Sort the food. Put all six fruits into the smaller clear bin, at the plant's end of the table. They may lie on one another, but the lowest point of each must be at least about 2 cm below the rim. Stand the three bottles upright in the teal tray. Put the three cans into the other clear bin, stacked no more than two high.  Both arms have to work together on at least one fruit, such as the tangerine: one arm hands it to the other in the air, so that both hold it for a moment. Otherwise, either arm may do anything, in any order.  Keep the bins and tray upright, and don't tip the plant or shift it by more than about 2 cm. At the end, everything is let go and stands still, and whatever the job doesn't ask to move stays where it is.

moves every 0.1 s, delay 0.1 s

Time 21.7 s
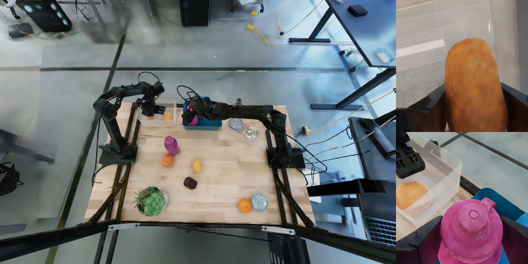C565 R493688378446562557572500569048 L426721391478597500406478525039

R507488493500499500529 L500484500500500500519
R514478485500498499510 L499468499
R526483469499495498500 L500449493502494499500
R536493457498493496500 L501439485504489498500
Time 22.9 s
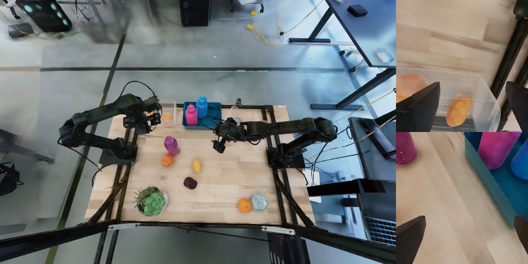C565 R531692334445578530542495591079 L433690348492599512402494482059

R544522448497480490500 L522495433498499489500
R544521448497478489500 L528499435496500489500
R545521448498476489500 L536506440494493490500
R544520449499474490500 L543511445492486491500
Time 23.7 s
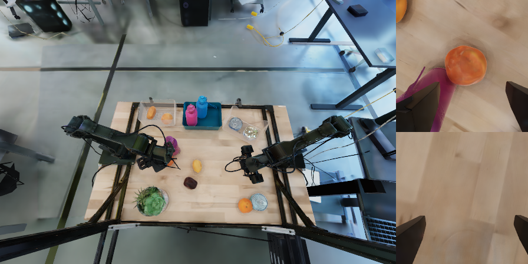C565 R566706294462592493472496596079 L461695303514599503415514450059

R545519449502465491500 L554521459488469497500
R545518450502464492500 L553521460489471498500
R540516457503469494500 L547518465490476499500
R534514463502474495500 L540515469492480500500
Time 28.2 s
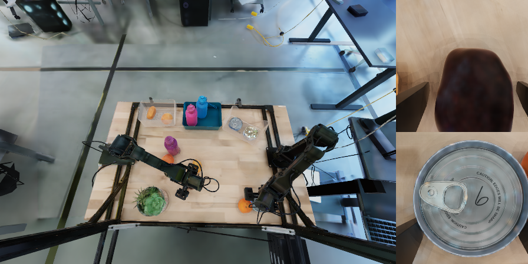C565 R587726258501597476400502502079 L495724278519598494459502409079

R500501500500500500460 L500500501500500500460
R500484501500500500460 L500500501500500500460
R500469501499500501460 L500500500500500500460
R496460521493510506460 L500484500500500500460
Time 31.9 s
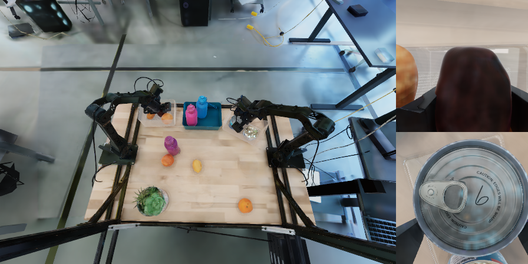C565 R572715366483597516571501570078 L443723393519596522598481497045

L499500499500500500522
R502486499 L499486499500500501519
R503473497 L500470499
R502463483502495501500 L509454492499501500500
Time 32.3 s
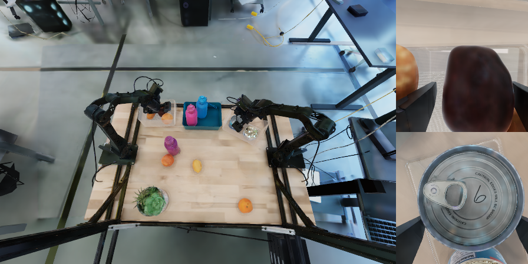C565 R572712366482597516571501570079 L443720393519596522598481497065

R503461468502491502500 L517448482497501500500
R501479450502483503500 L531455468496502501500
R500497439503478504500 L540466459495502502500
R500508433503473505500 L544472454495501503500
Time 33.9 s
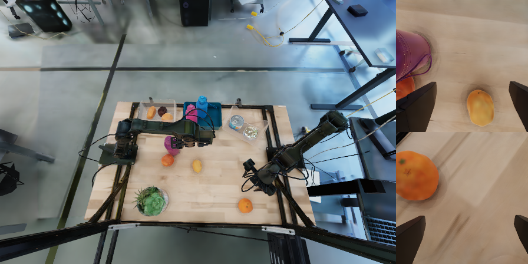C565 R571708273458583465437501578079 L495693320498599516600501508065

R500504453498486503500 L520522443503499501500
R500503467498491502500 L515529460502501501500
R500502477499494502500 L509535476
R500501489 L505531491
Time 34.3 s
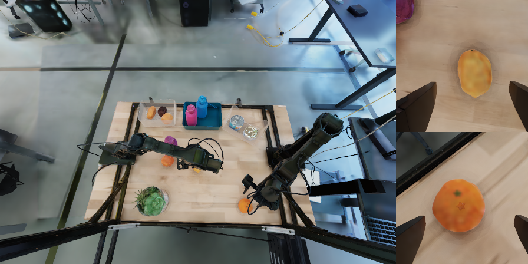C565 R571710256461580455425501566079 L501704301495598521600503508065

R500501497 L502524497
L501511501
L501503500
hold
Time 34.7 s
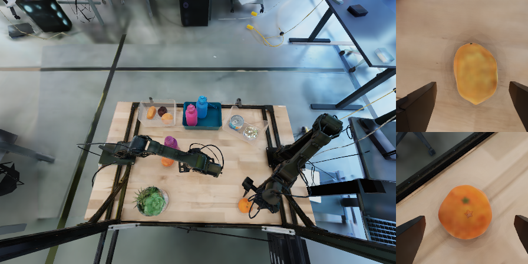C565 R571710253462580454423501564079 L501712300495598521600503508065

hold
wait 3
R497511496 L502509502500500499512
R495522492 L503520503500500499512
R493529490 L503528503500500500507
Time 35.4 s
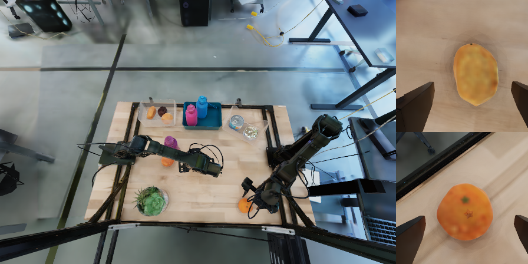C565 R571713253462580454424500564079 L501714300496598521600502508073

R492530488 L503529503
R493523490 L502522503
R495517493 L500516503
R497508497 L500508501
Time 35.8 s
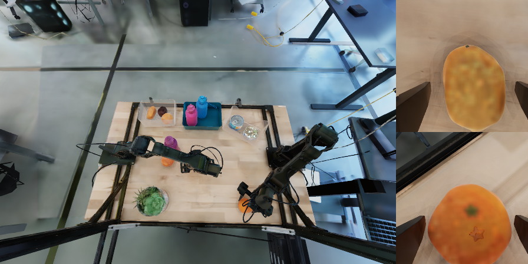C565 R568723249462580454423500564079 L502724301496598521600502508077

R499503499 L500503500
hold
hold
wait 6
R500500500500500500460 L500500500500500500460
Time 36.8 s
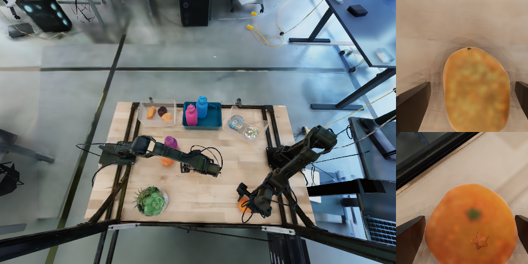C565 R568725248462580454423500564079 L502725302496598521600502508077

R500499500499500500460 L500500500500500500460
R500499500500500500460 L500500500500500500460
R500500501500500500460 L500500500500500500460
R496486503499502500460 L500484500500500500460
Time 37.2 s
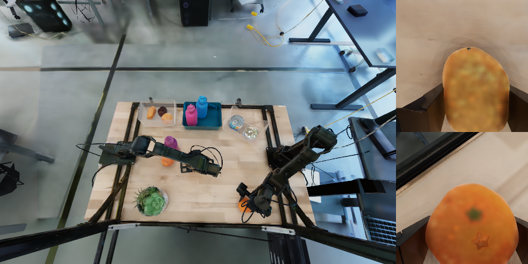C565 R568725248462580454424500564064 L502725302496598521600502508044

R493472506499504501460 L499469500500500500460
R474467522497512503490 L496451510500500499460
R458469537496519506490 L493442519499500498490
R449471545495523508490 L489449538499500496490
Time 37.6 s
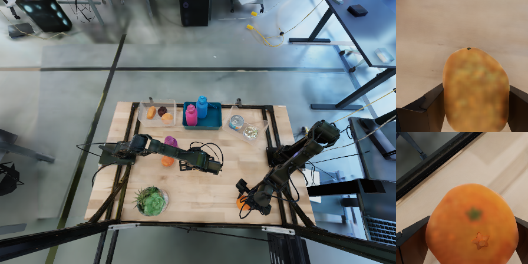C565 R561715254455578457431500572064 L502712303497598521600502508044

R449470544495523508490 L486459551498501493490
R450470545495523509490 L484468558499503492490
R450469545495522510490 L484468559500504492490
R450470544496521510490 L484468559501504493490
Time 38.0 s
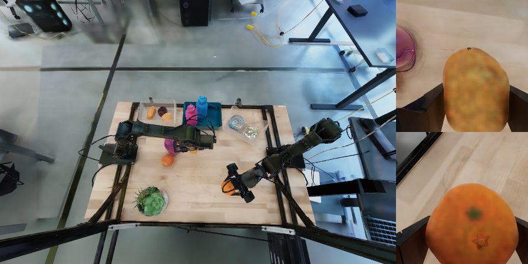C565 R540704271434569470457499590064 L497695324506598518600493506044

R450470544497520510490 L484468559501504494490
R451470544498518510490 L479470558502504496490
R451470544498517510490 L474472557503505498490
R457474538498514508490 L463480552502505501490
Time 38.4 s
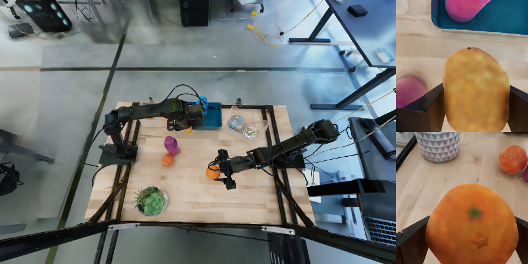C565 R520692289419558487483499599064 L490683347514597518599486501044

R464478533499512506490 L455486549501504503490
R475484523499508504490 L445497539500504505490
R482488516500505503490 L439504531498504507490
R491495507 L435510524496503508490
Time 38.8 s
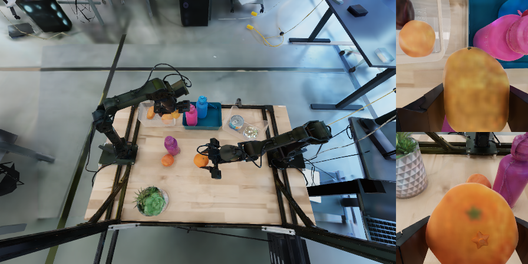C565 R507684300414551499498500600064 L471678366511598517599490494043

R497498503 L435510523495501508490
L435512523494497507490
L436512522493495507490
L448529518493494505490
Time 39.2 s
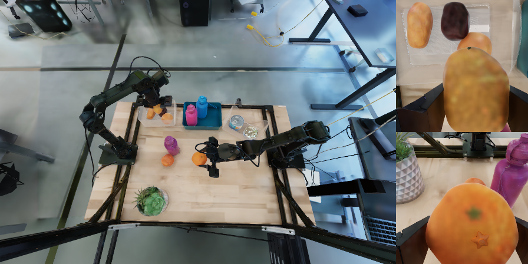C565 R505684302414550500499500600064 L445682375501600509600500496043

L460545514495494503490
L480560507497497501490
L493565503
L501559501
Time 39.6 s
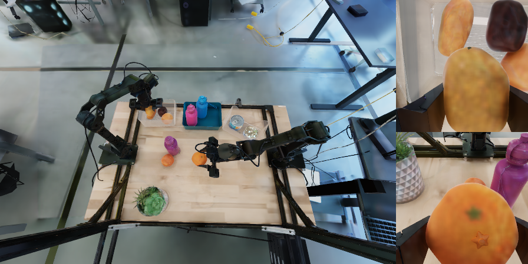C565 R505684302414550500499500600064 L431700379497600502600503502043

L501551501
L501536501
L500527500
L500512501
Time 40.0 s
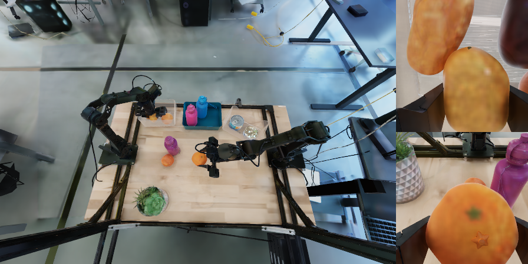C565 R505684302414550500499500600064 L431719379497600503600503502043

L499504499
hold
hold
hold
L500500500500500500522
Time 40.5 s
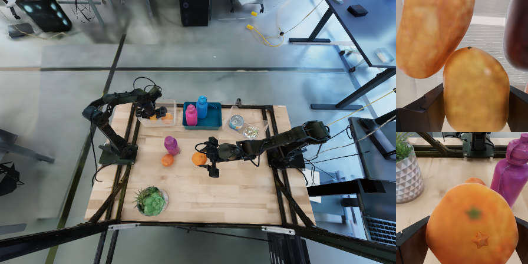C565 R505684302414550500499500600064 L431721379497600503600503501043

L500500500500499500522
L500485500500500500519
L500470500
L502450497501500499500
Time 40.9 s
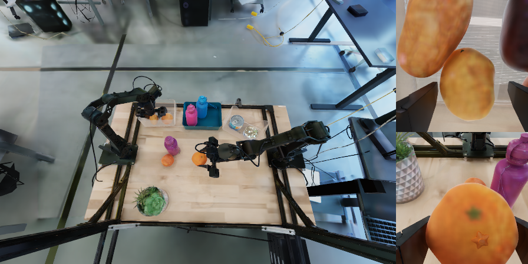C565 R505684302414550500499500600064 L431717379497600503600503501063

L504439493502501499500
L515440480506502496500
L523449468510503493500
L531457459512503488500
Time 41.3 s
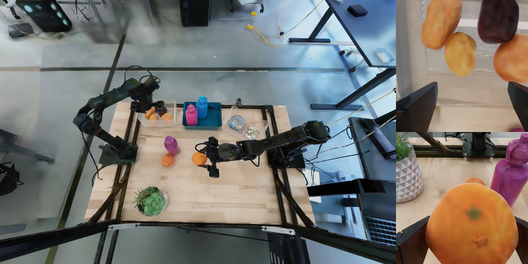C565 R505684302414550500499500600064 L435695374501600508600499499063

L533459457512504485500
L534461455511504482500
L534461455509503480500
L535464453505504478500
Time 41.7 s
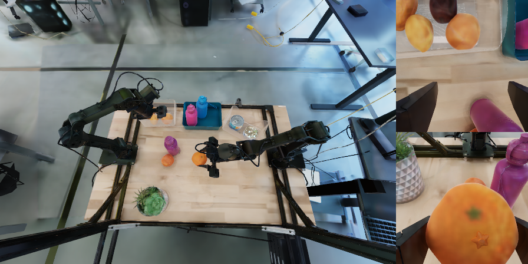C565 R505684302414550500499500600064 L448679357523595523597479492063

L536466451503504476500
L539477448499505474500
L540487446496506474500
L541498445492507475500
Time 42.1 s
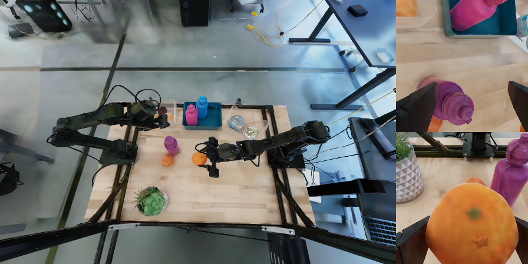C565 R505684302414550500499500600064 L464669337554581524584448486063

L540504444489507476500
L540507445487506479500
L539507445486505481500
L535507454488504485500
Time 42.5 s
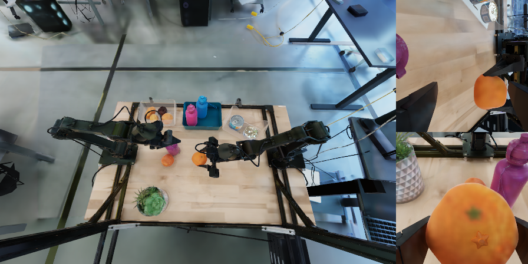C565 R505684302414550500499500600064 L480671315578562508563423489063

L531508462489504488500
L525507479494502493500
L520509492498500498500
L510505499
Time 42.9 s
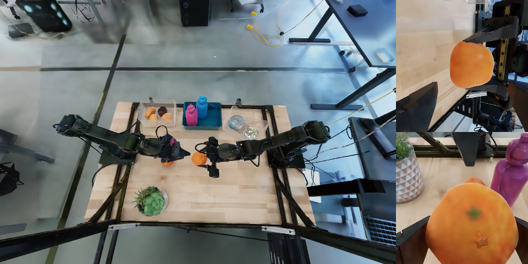C565 R505684302414550500499500600064 L491675302586551498551414497063

L503501500
hold
hold
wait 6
L512505499500500500516
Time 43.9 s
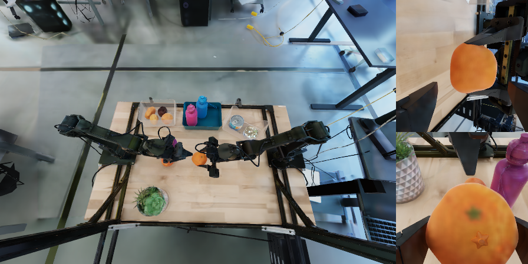C565 R505684302414550500499500600064 L493676302586551499551414497063

L524510497500500500516
L531513497500500499510
L533514497
L526512498
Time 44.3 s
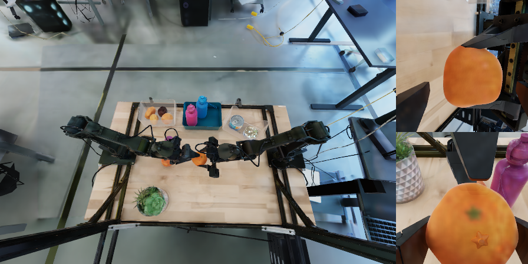C565 R505684302414550500499500600064 L502680302586551500551414497079

L519509500
L510505500
L503502500
hold
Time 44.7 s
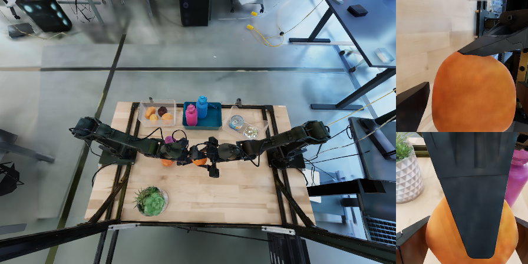C565 R505684302414550500499500600064 L508683301586551499551414497079

hold
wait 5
L501500500500500500460
L502500500500500500460
L501500499500500500460
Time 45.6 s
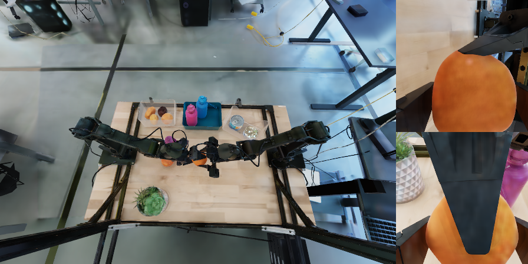C565 R505684301414550500499500600064 L508684301586551499551414497059

L500498500499500500460
L500498500500500500460
L500498501500500499460
hold
